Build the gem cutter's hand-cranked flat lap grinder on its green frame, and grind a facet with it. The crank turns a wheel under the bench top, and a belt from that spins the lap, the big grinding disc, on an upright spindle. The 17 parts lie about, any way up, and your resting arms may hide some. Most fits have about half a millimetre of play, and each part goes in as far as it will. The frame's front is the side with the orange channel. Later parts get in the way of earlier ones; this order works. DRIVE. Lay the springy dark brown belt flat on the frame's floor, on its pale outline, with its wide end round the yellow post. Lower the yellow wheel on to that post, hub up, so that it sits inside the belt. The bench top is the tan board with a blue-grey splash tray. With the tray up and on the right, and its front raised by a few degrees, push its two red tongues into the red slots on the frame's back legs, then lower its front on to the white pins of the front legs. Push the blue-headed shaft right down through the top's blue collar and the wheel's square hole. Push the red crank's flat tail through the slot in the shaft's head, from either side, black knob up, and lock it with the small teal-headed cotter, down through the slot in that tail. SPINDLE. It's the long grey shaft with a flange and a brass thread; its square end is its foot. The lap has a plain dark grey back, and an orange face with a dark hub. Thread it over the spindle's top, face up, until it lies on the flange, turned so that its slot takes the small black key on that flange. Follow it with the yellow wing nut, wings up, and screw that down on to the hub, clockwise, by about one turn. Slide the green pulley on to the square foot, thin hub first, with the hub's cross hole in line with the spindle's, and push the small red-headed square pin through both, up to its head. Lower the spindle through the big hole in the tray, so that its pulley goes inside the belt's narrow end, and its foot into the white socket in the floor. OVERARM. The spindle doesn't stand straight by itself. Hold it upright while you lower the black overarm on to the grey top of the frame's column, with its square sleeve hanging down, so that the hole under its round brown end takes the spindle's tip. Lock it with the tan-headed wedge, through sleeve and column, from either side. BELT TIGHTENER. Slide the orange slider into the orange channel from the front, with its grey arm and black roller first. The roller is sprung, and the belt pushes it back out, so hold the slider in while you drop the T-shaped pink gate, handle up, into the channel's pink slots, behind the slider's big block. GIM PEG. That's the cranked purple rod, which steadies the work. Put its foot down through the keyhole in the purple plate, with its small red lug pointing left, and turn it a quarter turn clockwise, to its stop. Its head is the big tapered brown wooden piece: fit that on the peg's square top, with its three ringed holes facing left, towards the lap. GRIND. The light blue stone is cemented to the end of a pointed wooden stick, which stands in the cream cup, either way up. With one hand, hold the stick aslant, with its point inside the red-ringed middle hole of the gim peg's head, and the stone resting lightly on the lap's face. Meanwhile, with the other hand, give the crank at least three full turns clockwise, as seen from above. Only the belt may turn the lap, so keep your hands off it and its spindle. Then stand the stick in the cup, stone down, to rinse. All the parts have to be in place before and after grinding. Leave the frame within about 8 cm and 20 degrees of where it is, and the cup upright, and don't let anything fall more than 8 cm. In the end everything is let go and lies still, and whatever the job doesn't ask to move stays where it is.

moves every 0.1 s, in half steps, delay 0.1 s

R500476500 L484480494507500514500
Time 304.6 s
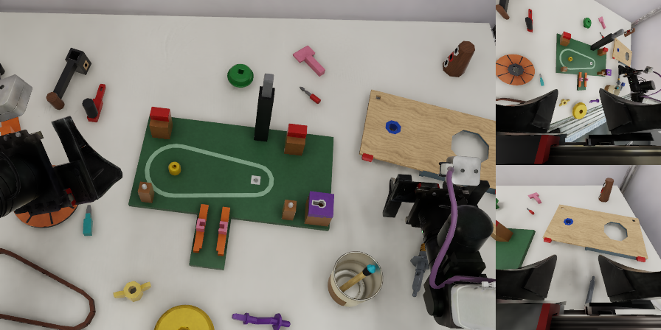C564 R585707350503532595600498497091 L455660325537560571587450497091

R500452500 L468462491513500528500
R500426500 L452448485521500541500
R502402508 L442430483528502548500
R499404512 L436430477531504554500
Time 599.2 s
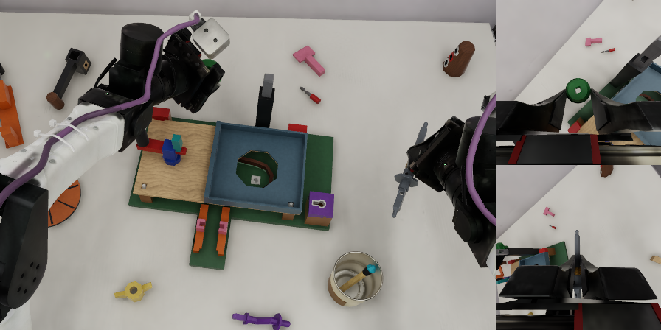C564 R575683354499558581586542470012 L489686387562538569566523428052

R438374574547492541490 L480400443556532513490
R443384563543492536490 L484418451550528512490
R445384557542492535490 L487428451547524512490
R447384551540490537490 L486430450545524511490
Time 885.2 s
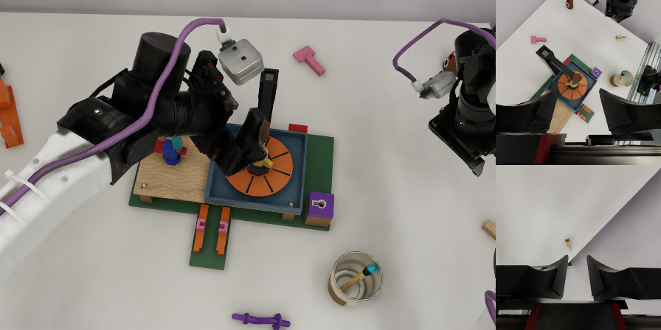C564 R609691349533594500578472556041 L506666347577550539553484417091

R539568430456486519500
R532560437462488518500
R527554446467490517500
R515556452469490518500
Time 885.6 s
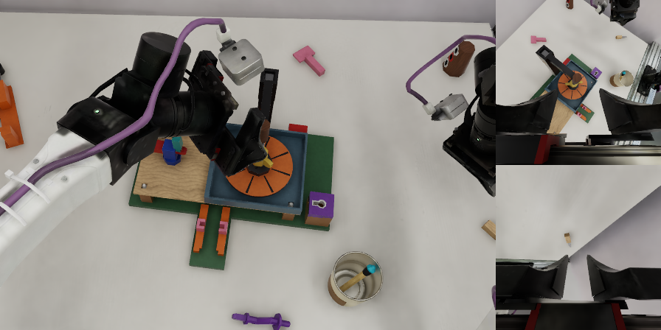C564 R617697342530595489576483562041 L506666347577550539553484417091

R509558453471492519500
R511554459476494518500
R508552462477496516500
R504550469480496516500
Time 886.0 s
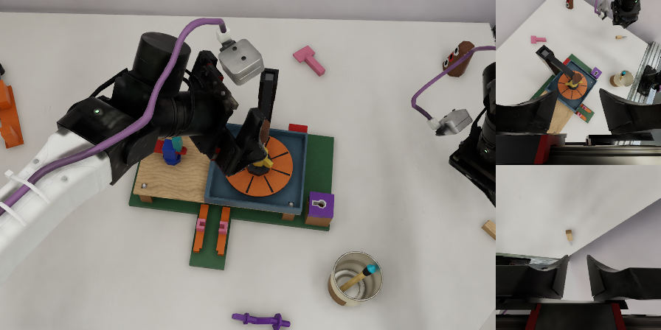C564 R619701337528595483575490565041 L506666347577550539553484417091

R502544475483496515500
R502544475483496515500
R503546473481496514500
R502544472480496516500
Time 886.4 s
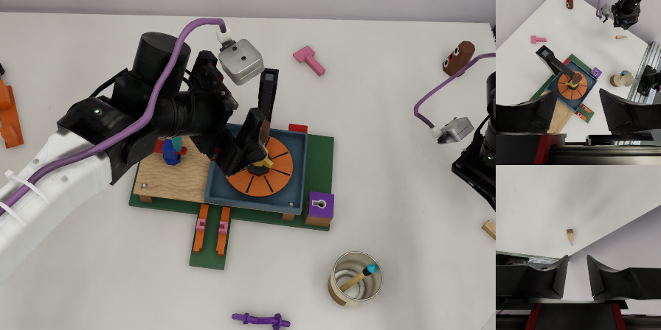C564 R620702335527595481575492566041 L506666347577550539553484417091

R499542476483498515500
R497538479484498513500
R493538481484500513500
R492536483484498513500
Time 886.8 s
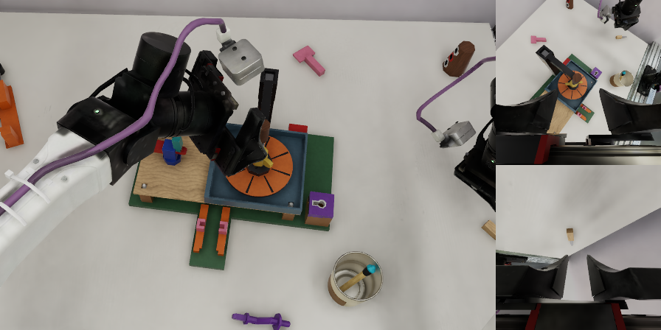C564 R621703335526595481574493567041 L506666347577550539553484417091

R492536483484500513500
R492536483485500512500
R492530483486500510500
R494518487490500508500
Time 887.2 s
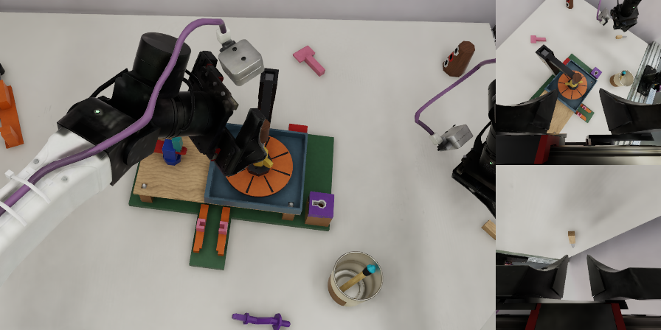C564 R621706334523595477574498567041 L506666347577550539553484417091

R497504491495500504500
R497498493
R499496494
R499496494
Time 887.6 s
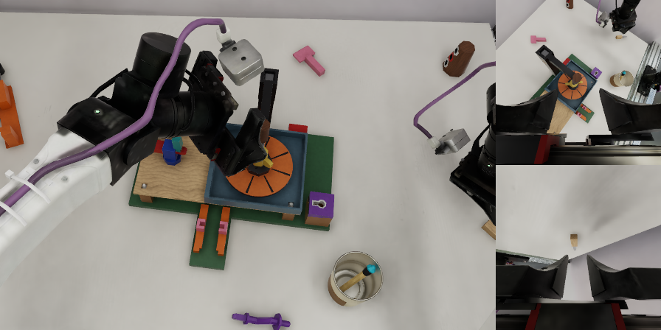C564 R620708333521595475574501567041 L506666347577550539553484417091

R501496496
hold
hold
hold
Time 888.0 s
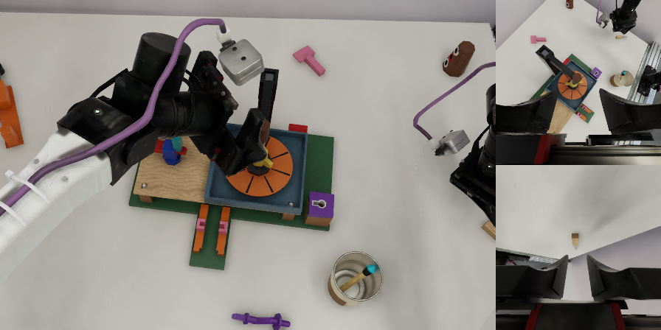C564 R620708332521594474574502567041 L506666347577550539553484417091

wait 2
R499516497502498501500
R497530493
R497538493502498504500
R501536503
R505532511509500501500
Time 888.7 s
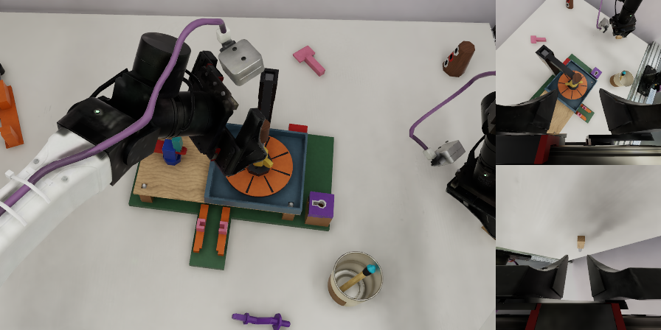C564 R619711329520594471574506567041 L506666347577550539553484417091

R506530513509500501500
R504524512507498500500
R504522512507498500500
R503524509
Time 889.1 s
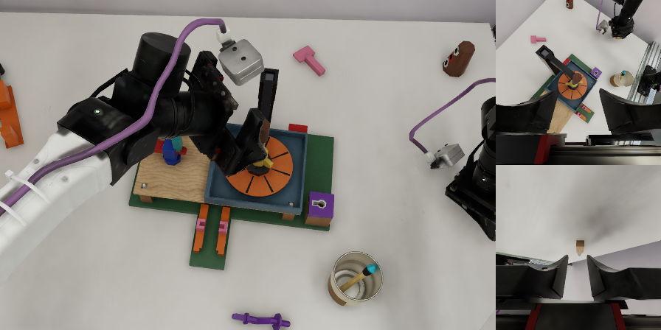C564 R620714329520594472574504567041 L506666347577550539553484417091

R504528508
R506528509
R506524509
R503520509
